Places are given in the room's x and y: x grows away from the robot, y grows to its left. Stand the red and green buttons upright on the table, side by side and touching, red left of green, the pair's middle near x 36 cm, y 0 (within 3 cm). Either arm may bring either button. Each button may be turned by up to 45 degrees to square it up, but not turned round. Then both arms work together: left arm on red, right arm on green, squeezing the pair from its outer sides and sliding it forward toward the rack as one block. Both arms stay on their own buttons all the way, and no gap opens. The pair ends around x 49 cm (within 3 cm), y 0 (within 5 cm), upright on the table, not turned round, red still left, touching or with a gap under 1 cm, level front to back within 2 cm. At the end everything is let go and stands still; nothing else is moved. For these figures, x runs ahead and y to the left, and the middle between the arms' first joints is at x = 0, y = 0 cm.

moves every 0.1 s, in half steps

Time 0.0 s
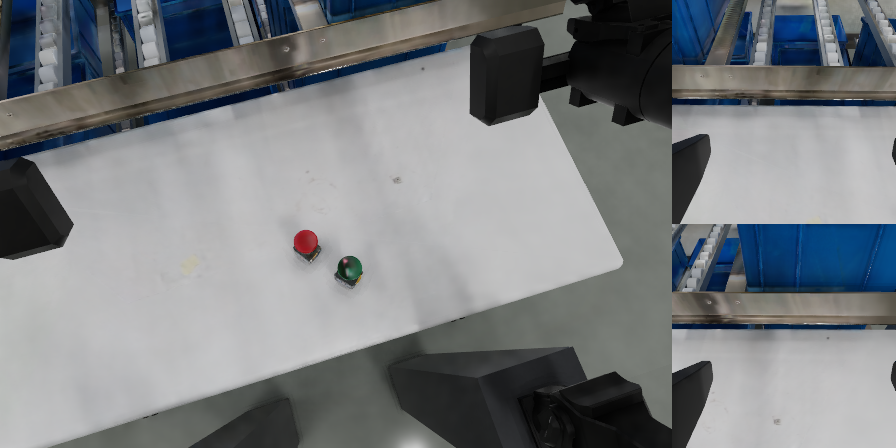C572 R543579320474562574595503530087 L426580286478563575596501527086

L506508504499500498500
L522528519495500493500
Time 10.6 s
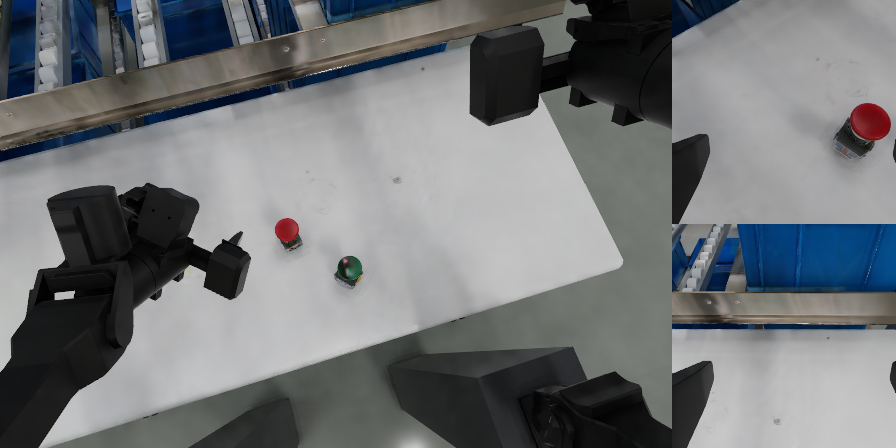C572 R543579320474562574595503530086 L460643298530572562590499457087

L504582533
L505592530
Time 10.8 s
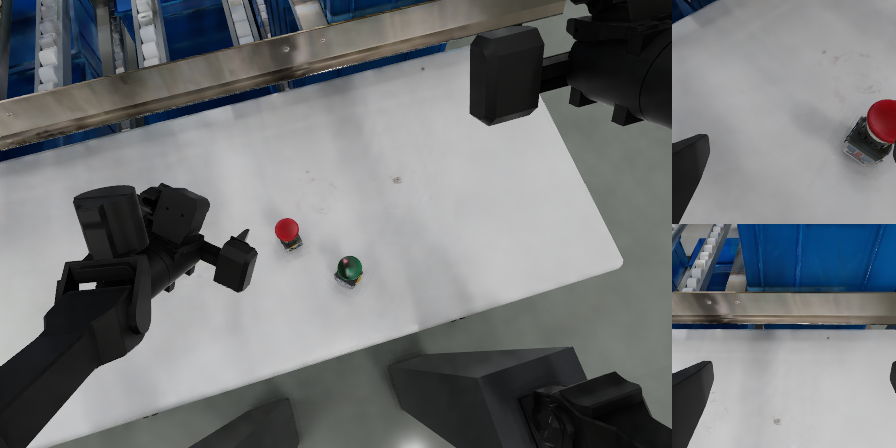C572 R543579320474562574595503530086 L460652301530572562590499457087

L509598524
L508600516
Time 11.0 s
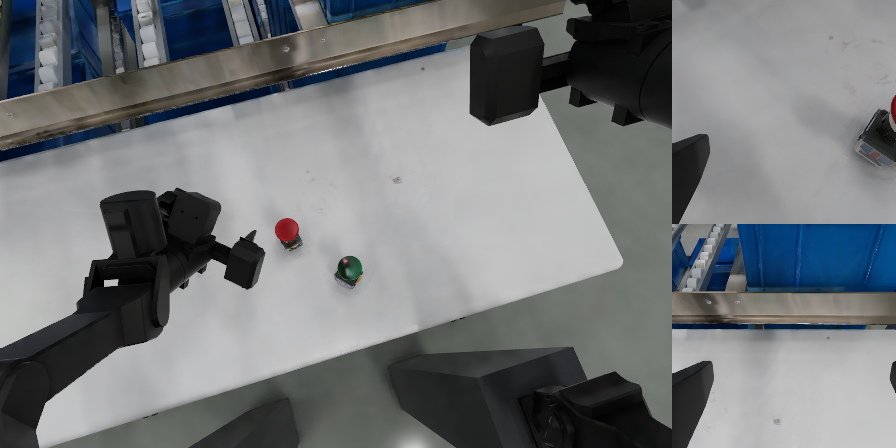C572 R543579320474562574595503530086 L461659303530572562590499457087

L509594507
L507580502
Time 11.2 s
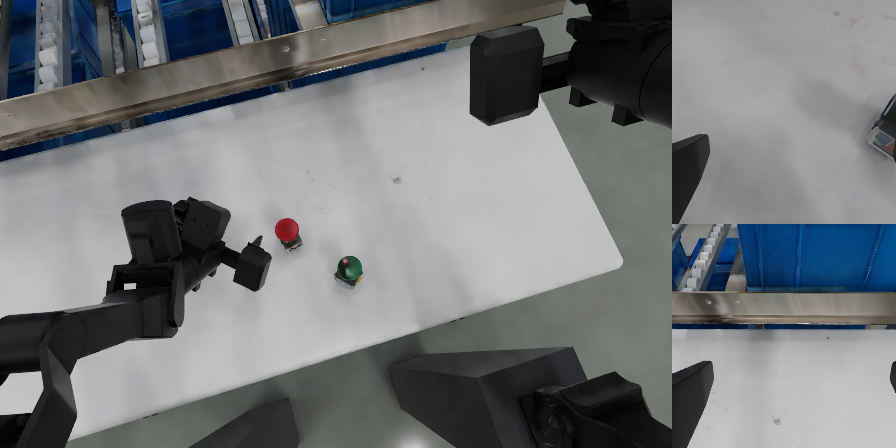C572 R543579320474562574595503530086 L462671304530572562590499457087

L506562498
L504538499
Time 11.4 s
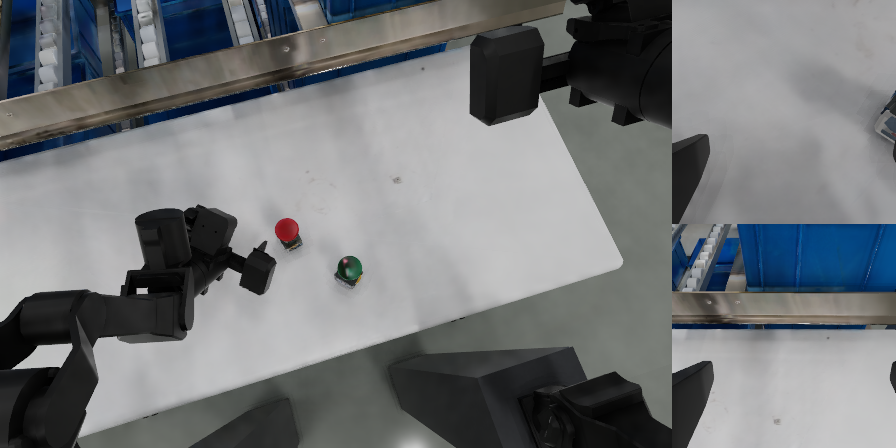C572 R543579320474562574595503530086 L462676304530572562590499457087

L502514499
hold
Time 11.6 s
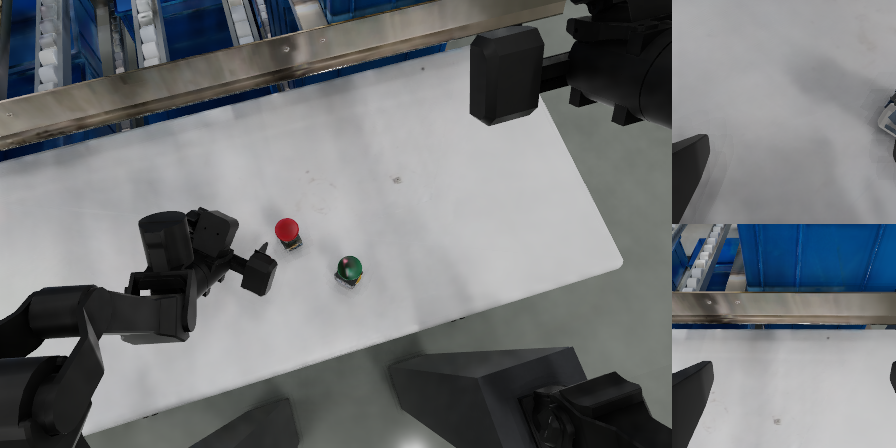C572 R543579320474562574595503530086 L463678303530572562590499457087

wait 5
R498502501
R494510502498494494500
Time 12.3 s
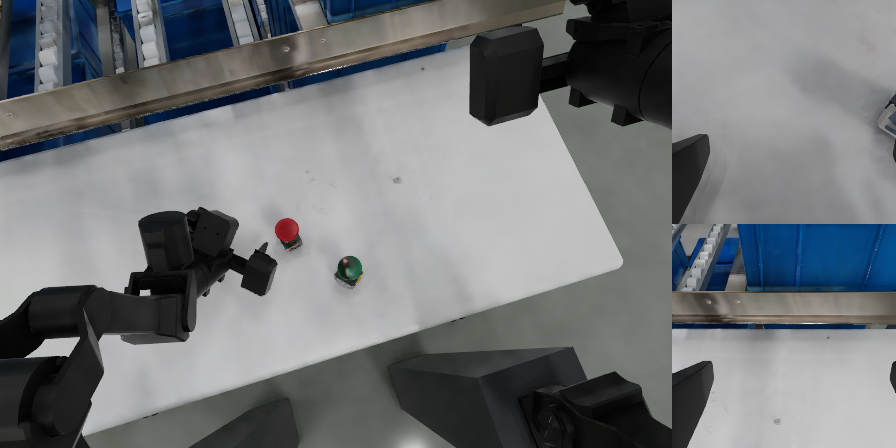C572 R543579320474562574595503530086 L462677303530572562590500457087

R491522504496488489500
R485530506494482485500
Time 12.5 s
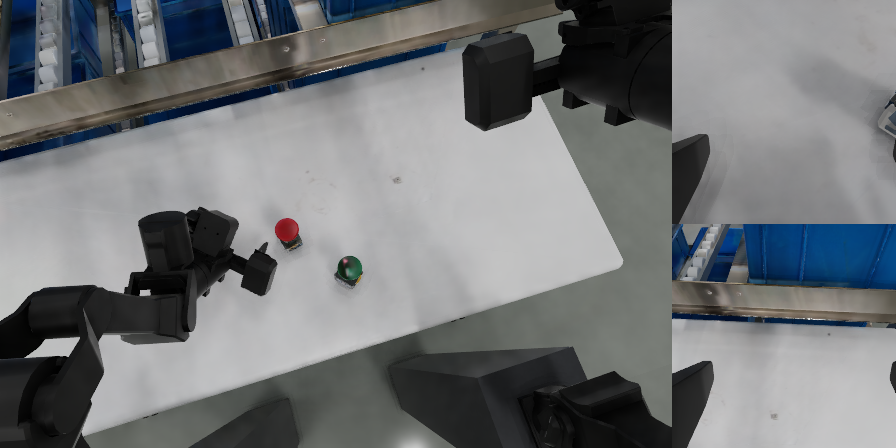C572 R542582320473565572594500535086 L462677303530572562590500457087

R481540505493476481500
R476552505490472478500
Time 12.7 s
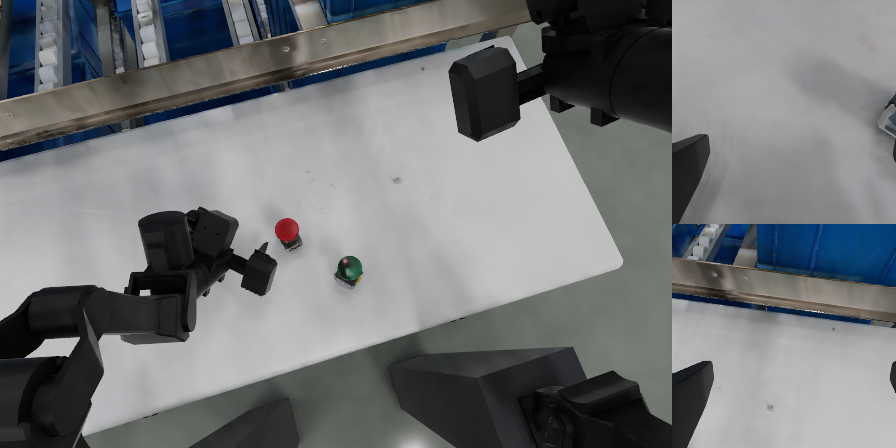C572 R540586321471568567590495543086 L462677303530572562590500457087

R472558504490466474500
R471566502489460472500
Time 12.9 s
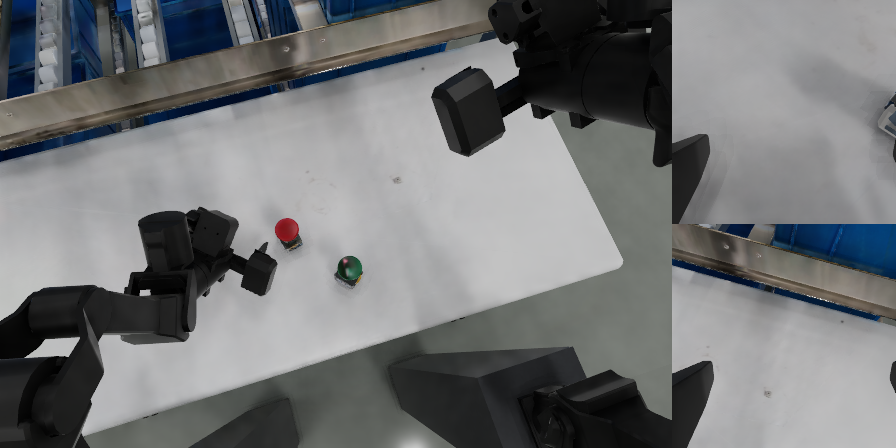C572 R537592321470573561583489554086 L462677303530572562590500457087

R470572499487456471500
R468576495487452471500
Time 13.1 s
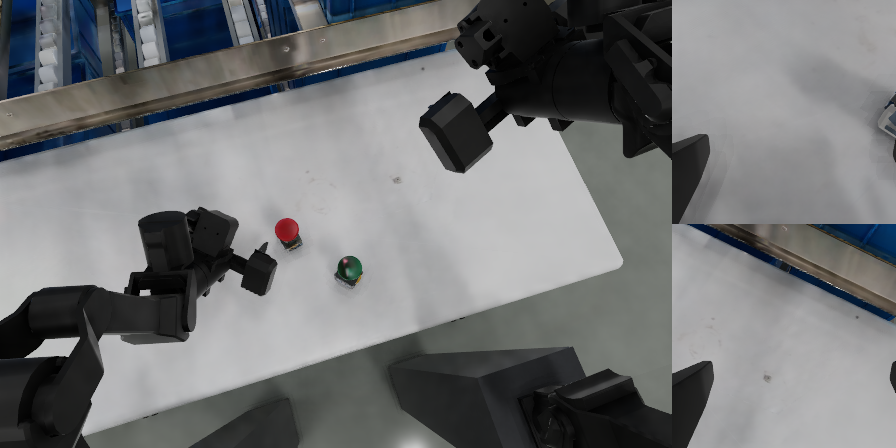C572 R534600320468579552572484567086 L462677303530572562590500457087

R467580491488448473500
R465582487488444474500
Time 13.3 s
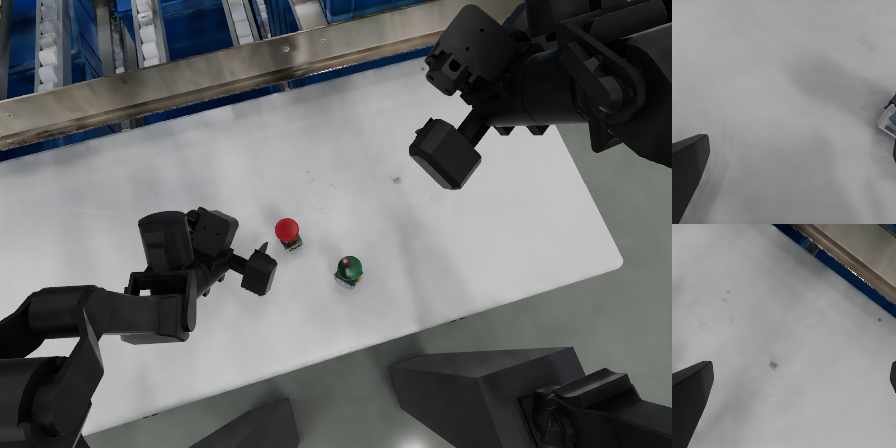C572 R531608319467584542557482580086 L462677303530572562590500457087

R468584482486442475500
R469584475487440477500
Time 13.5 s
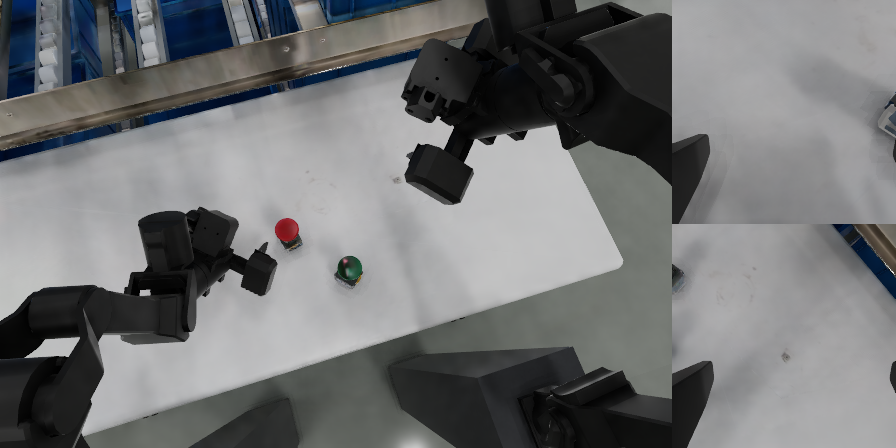C572 R528616317466589531538482591086 L462677303530572562590500457087

R470582473487438482500
R474580469485438484500
